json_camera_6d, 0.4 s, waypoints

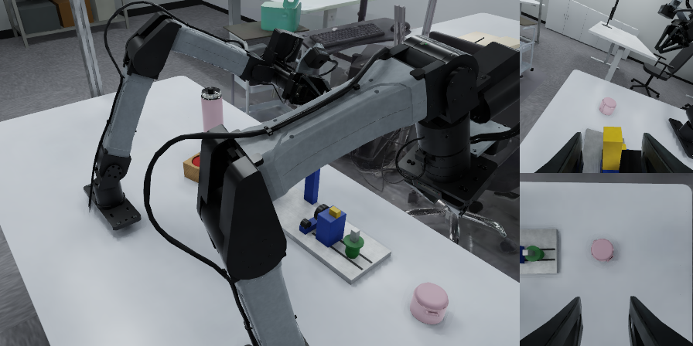R 265 40 630, 35 57 74, 63 44 -64, 37. L 149 -156 989, 61 52 -60, -71 4 -70, 45. Camera 692, 0 -83 -56
{"right": {"position": [0.265, 0.040, 0.630], "rotation": [0.690, -0.694, 0.205, 0.631, 0.440, -0.639], "gripper": 0.037}, "left": {"position": [0.149, -0.156, 0.989], "rotation": [0.337, -0.856, -0.392, -0.713, 0.039, -0.700], "gripper": 0.045}}

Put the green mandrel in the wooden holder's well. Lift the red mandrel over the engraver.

{"right": {"position": [0.244, 0.064, 0.722], "rotation": [0.298, -0.906, 0.300, 0.945, 0.237, -0.223], "gripper": 0.037}, "left": {"position": [0.084, -0.183, 1.019], "rotation": [0.479, -0.842, -0.247, -0.367, 0.064, -0.928], "gripper": 0.046}}
